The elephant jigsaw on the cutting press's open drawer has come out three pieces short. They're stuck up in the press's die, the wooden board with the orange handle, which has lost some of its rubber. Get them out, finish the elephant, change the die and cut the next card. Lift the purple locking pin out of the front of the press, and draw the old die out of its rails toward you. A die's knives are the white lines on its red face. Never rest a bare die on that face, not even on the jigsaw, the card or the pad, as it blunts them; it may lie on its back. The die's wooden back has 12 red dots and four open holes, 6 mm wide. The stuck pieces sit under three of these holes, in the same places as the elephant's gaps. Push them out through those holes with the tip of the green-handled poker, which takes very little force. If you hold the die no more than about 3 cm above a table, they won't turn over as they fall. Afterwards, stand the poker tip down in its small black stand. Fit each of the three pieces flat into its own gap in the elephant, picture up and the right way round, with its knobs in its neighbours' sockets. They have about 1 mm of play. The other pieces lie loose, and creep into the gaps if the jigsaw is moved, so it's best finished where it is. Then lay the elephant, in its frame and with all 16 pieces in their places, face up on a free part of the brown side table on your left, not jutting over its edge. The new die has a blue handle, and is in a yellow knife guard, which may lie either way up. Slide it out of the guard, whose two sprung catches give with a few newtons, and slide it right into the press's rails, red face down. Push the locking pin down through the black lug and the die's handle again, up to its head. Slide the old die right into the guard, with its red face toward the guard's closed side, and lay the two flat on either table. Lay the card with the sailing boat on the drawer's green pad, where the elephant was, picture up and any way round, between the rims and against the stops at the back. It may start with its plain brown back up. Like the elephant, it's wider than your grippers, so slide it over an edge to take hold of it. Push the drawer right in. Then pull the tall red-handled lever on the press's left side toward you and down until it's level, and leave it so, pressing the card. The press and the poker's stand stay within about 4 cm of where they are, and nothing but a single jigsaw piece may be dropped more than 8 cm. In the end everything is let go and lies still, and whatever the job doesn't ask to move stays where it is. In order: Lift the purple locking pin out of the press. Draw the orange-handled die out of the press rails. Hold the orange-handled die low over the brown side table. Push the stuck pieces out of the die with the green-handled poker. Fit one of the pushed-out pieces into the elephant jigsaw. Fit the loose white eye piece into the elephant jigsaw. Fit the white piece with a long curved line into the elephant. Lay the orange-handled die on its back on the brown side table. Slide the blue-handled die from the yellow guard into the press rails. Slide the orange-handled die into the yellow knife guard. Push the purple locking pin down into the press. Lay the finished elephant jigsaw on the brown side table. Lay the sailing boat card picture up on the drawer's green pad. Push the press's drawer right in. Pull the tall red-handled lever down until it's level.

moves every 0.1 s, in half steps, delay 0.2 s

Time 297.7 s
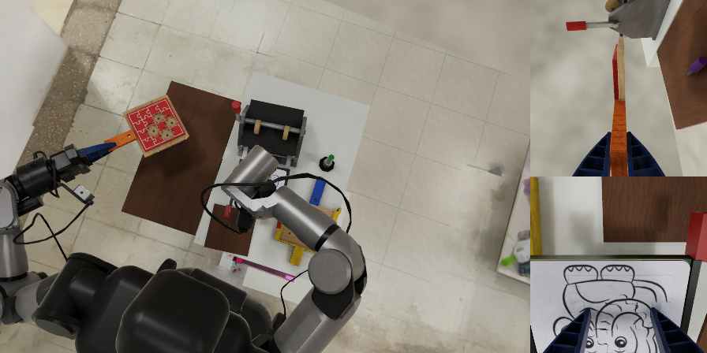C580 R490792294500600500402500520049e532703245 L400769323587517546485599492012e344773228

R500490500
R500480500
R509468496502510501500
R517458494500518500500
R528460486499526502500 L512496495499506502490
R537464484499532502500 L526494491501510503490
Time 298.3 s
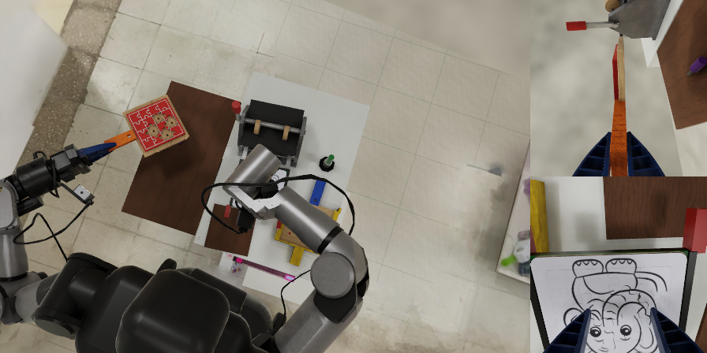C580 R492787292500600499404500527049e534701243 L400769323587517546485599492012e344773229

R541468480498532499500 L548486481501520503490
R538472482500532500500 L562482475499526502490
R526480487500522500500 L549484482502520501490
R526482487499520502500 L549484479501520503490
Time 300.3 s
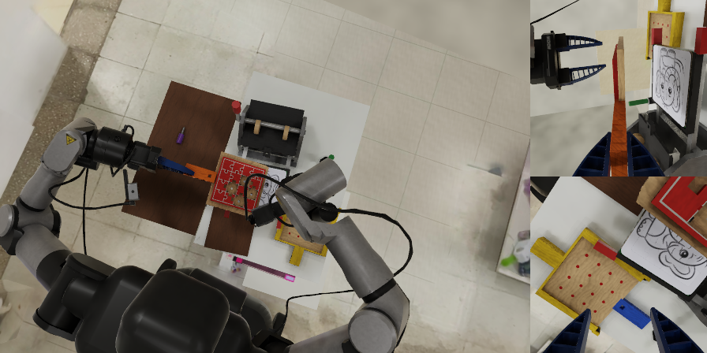C580 R514765279490600499468498595049e548691222 L456759301592525470476597508012e352764274

R494488490499522506500 L559506476500514500490
R495490488499522506500 L558508475500510500490
R493488487500524504500 L561514473
R495488488500522504500 L561514470
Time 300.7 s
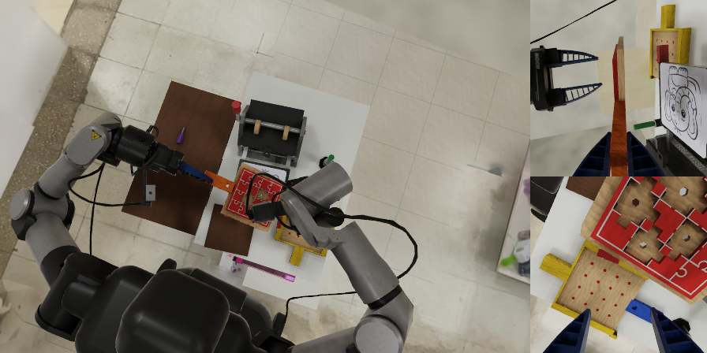C580 R513763277486599499485499599049e549691219 L468761296588526461476596510012e360765281

R489490491499522506500 L561516470
R486492497499524506500 L563518469
R485494498500518504500 L552514472
R475498507501518503500e501508510 L537508480
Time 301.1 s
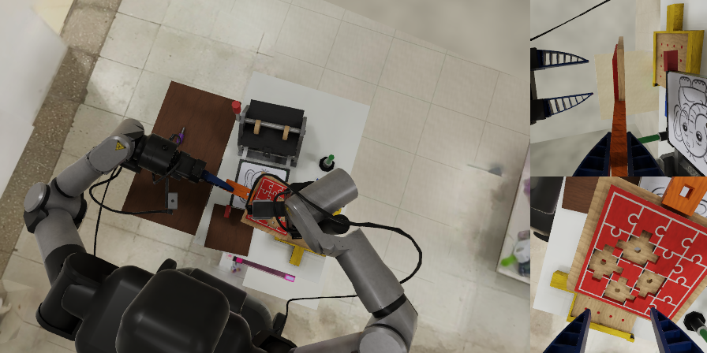C580 R512761275483598501503499600049e550691217 L481765291588526461476596511012e366768284

R464500514500520504500e496510519 L530508483
R455504518499518506500 L518504489
R456504521502520505500 L505500496
R457502519502520505500
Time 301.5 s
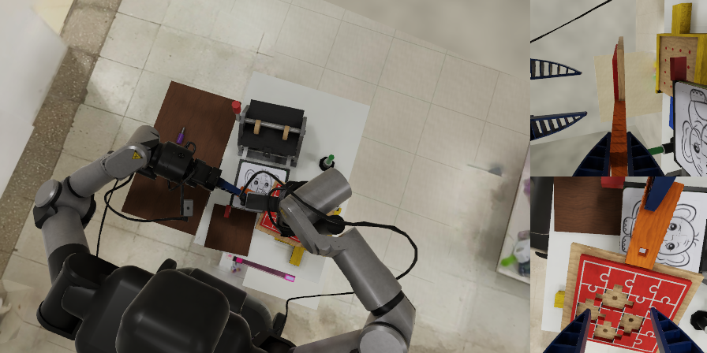C580 R506760278480598504518499598049e550691219 L487766287588526461476596511012e370769285

R462504515500518504500
R471504511501512503500e496510519
R477502508501508503500e498514515
R478502506499508502500
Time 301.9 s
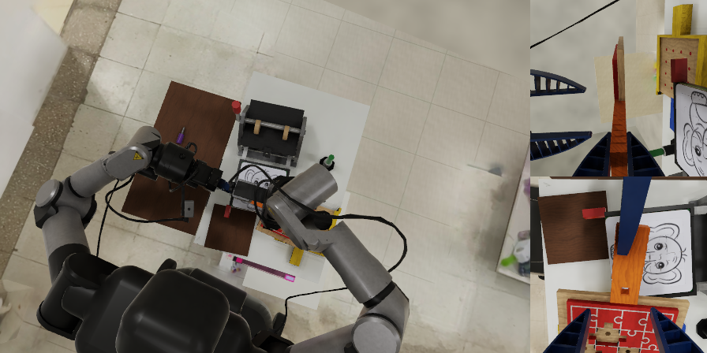C580 R499761282478597509532499595049e548691222 L487766287588526461476596511012e371769285

R480504507499508502500
R482502508501506503500
R487500507502506501500
R487500507500506500500
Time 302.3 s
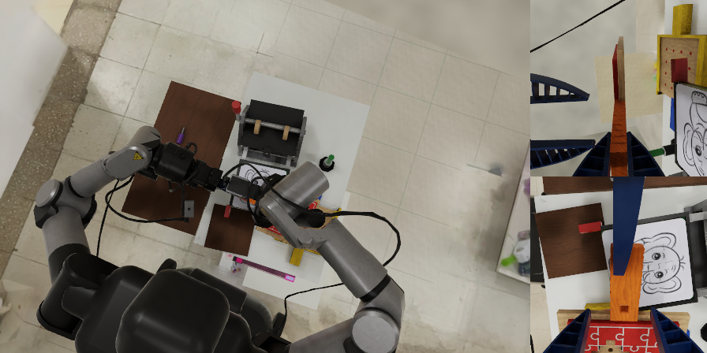C580 R495761284477597510537500593049e547692224 L487766287588526461476596511012e371769285

R485502506499506502500
R488502505e501510510
R495502502e503510506
R497502498
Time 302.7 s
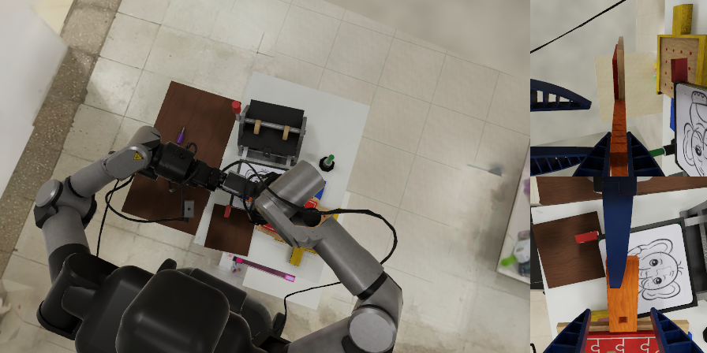C580 R493761285477597511541500591049e546692225 L487766287588526461476596511012e371769285

hold
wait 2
R496508502
R495518504501498498500
R494522503
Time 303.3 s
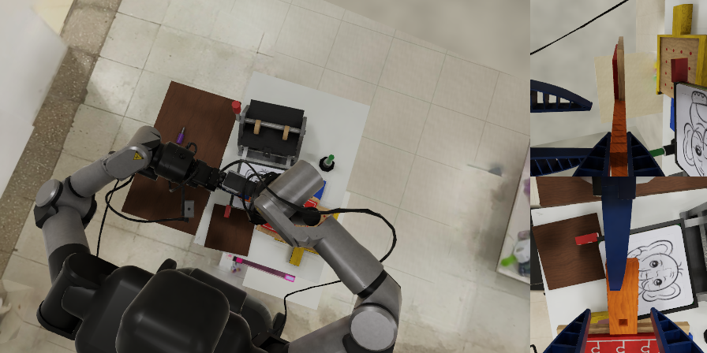C580 R492762285476596511541500591049e546693226 L487766287588526461476596511012e371769285

R495520502
R496518502
R496516502
R496514500500498500500
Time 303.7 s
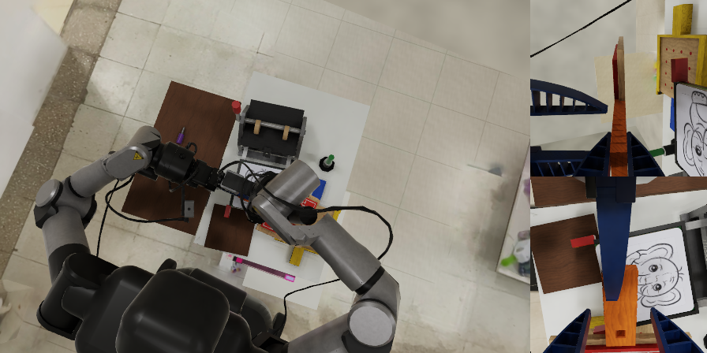C580 R492765286477597512540499592049e546694227 L487766287588526461476596511012e371769285

R496512500
R498514499
R498510499498500499460
R498504499498500499460
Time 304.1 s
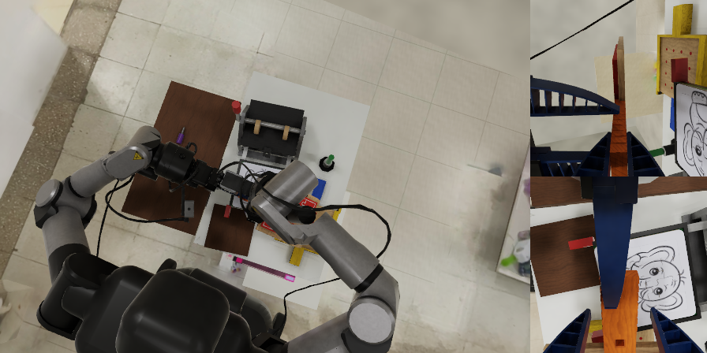C580 R491768287477596512540498592049e546695228 L487766287588526461476596511012e371769285

R498502499500500500466
R500500500500500500472
R500500500500500500472
R500500500500500500472
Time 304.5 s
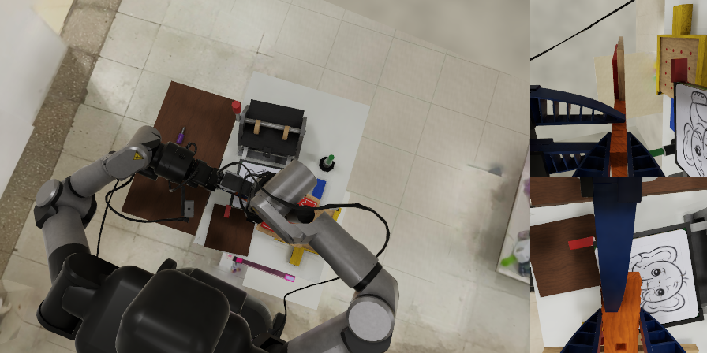C580 R491768286477597511540499592029e546695228 L487766287588526461476596511012e371769285

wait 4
L500500500500502500528
L500500500500502500528
L500502500500500500521
hold
hold
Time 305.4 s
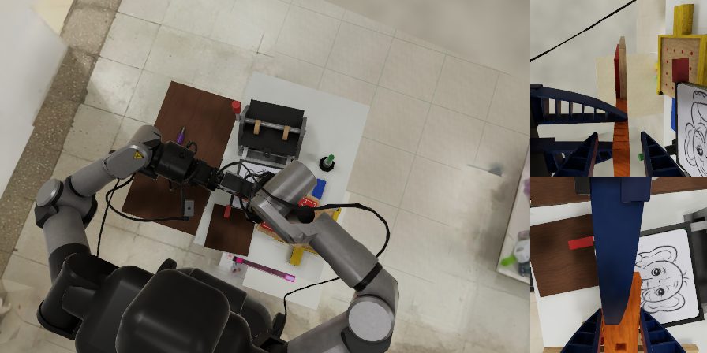C580 R491768286477597511540499592029e546695228 L487766287588526460476597511039e371769285

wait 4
L488498505
L475492511
R494500494498496499490 L455488523497498501500
R490500490498492496490 L441486531495498502500
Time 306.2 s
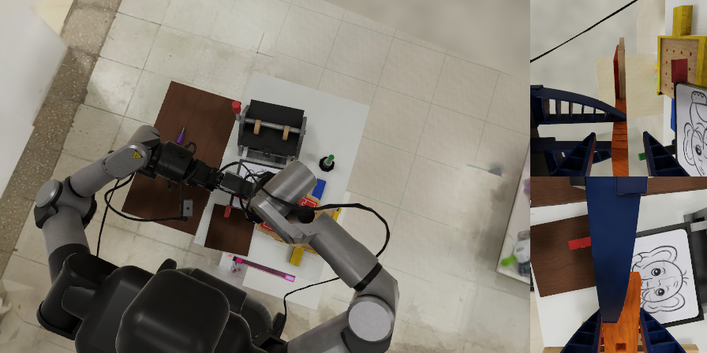C580 R491768286477597511540499592029e546695229 L485765288588526460477597511039e369769285

R492500491498494495490 L449488529494496503500
R487500486498490492490 L451488530491494504510
R482502478496486491490 L441488531485494506510
R479500477497484489490 L439488534483492506505
